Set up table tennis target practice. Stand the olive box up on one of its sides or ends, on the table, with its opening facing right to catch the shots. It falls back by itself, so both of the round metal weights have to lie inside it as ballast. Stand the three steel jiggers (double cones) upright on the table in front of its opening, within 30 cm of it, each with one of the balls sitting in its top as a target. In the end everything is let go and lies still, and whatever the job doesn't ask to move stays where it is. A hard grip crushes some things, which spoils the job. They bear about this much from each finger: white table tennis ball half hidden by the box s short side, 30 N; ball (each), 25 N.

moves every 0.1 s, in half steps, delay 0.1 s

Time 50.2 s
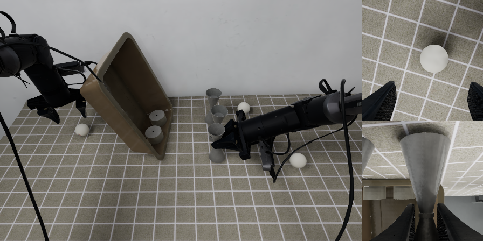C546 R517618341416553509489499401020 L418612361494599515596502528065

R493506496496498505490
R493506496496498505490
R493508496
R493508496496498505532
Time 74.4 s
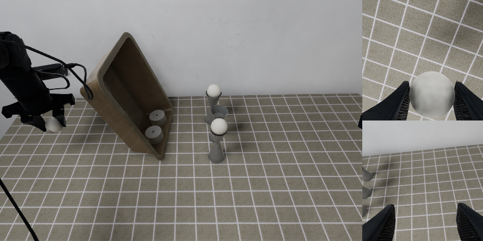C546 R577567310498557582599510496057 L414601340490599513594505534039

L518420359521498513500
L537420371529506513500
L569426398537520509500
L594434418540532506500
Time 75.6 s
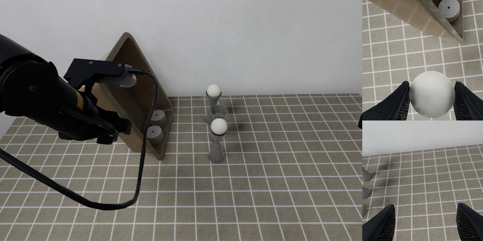C546 R577567310498557582599510496057 L466582322502590544598506483039

L647530593506516500500
L648530591509514497500
L651528588512512493500
L652526584516510490500
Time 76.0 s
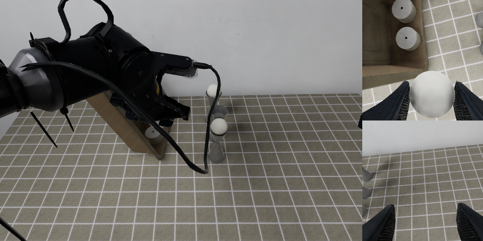C546 R577567310498557582599510496057 L490588336506589545597506475039

L642522575516508488500
L633520565516508488500
L602514550514506490500
L577508536513504491500
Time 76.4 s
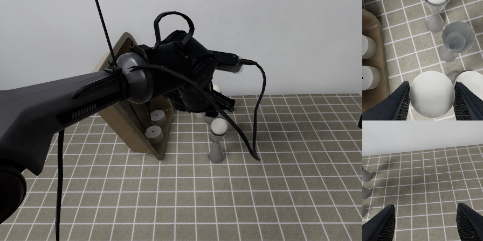C546 R577567310498557582599510496057 L512593347513585550595503470039

L544502522510502495500
L521496513507500496500
L510494507505500497500
L506494506
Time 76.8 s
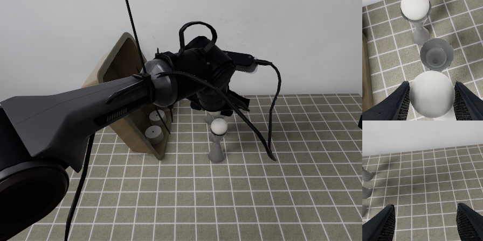C546 R577567310498557582599510496057 L516594349515584552595502470039

L506496506
L506498506
L507498504
L505498504
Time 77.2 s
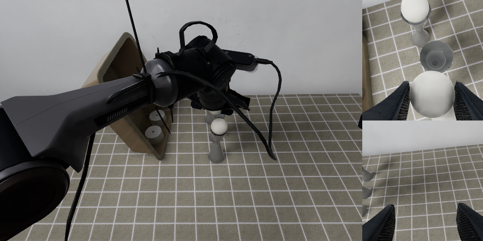C546 R577567310498557582599510496057 L517593349515583553595502470039

hold
hold
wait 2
L507500517505500497500
L514500536510500495500
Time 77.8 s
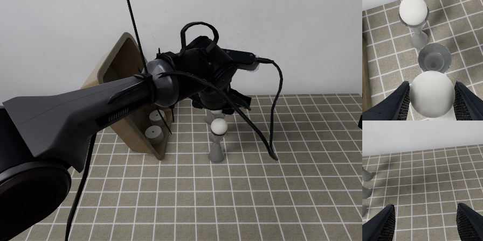C546 R577567310498557582599510496057 L518593350516583554595502469039

L519512548512500493500
L519524554512500495500
L513538548509500498500
L506546542
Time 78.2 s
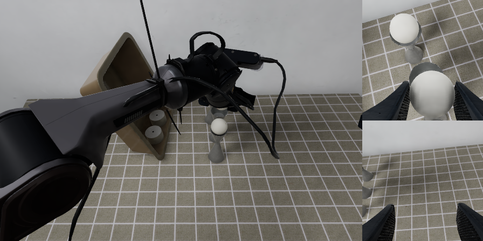C546 R577567310498557582599510496057 L522597357519578559595501468039

L500536527
L497524516
L495508509
L494502506
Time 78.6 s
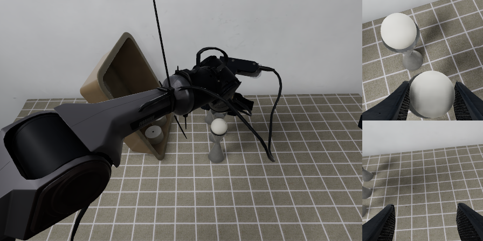C546 R577567310498557582599510496057 L523602360519578560595502468039

L493502504500498500519
L491502503500498500519
L491504503500498500511
L491504503
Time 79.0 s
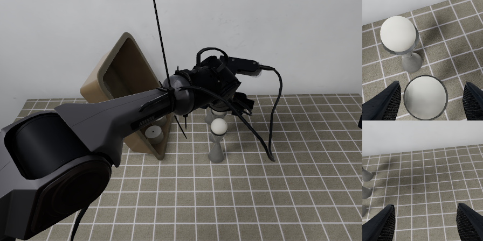C546 R577567310498557582599510496057 L524602360519577560595501468057

L491504502
L494502500
hold
hold
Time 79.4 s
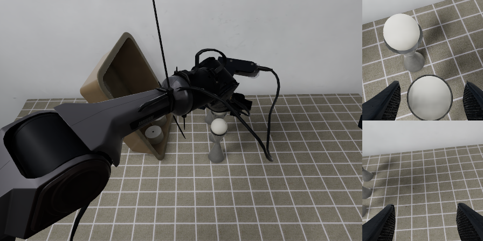C546 R577567310498557582599509496057 L522603360519578560595502469057

hold
L500496500
L500496500
L500496500
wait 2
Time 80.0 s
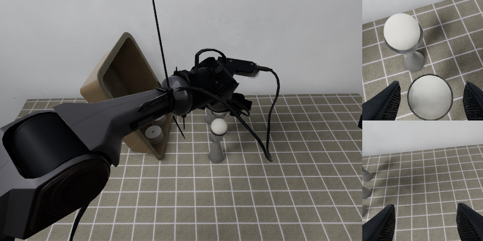C546 R577567310498557582599509496057 L522602360519578560595501469057

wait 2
L497480495
L495462488
L480440483
L467428479
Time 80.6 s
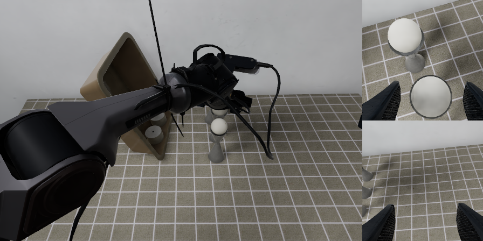C546 R577567310498557582599509496057 L522597360519577561595501469057

L444436485
L423450491
L423474498495500503500
L433490501
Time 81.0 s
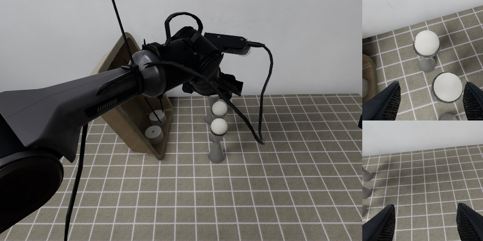C546 R577567310498557582599509496057 L511586359519576562595501470057

L463500499
L486504498
hold
L505502497
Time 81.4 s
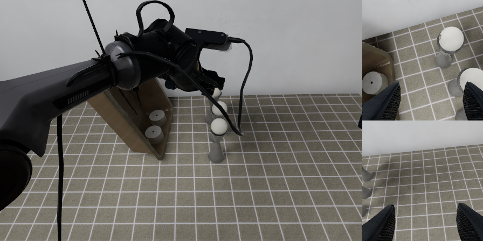C546 R577567310498557582599509496057 L505586359518577561595501470057

L505502497
hold
hold
hold
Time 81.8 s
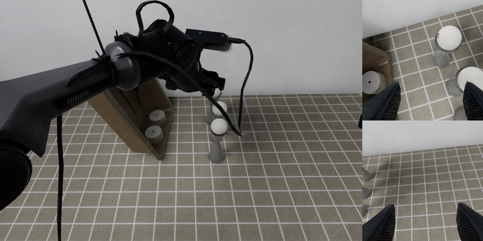C546 R577567310498557582599509496057 L506586359519578560595501469057

hold
hold
hold
hold
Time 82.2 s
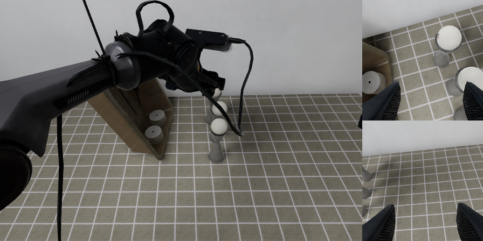C546 R577567310498557582599509496057 L506586359519578560595501469057

hold
hold
hold
hold
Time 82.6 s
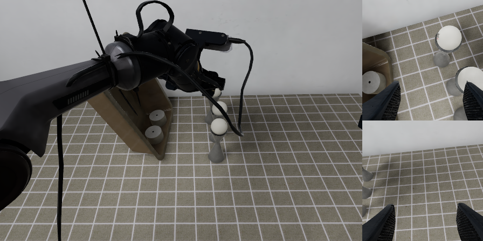C546 R577567310498557582599509496057 L506586359519578560595501469057

hold
hold
